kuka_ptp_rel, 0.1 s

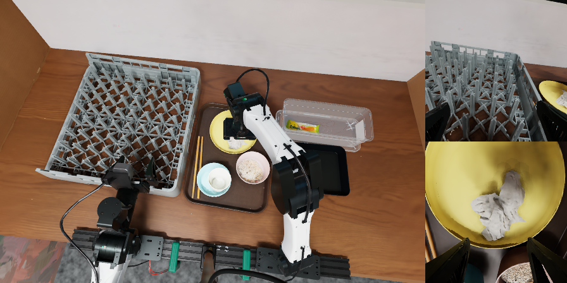R joints 28 125 103 -64 1 21, 395 -60 82, 7 2 -100, 9 -100 -2, 61. L joints -2 1 0 -7 0 -9, 243 243 177, 99 -2 -11, -1 -99 13, 91. Camera 41 7 899, 37 2 -93, 10 -100 2

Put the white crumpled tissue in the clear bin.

R: PTP_REL {A1 0.02, A2 -0.01, A3 -0.10, A4 0.08, A5 0.01, A6 0.02}
R: GRIP(61.7)
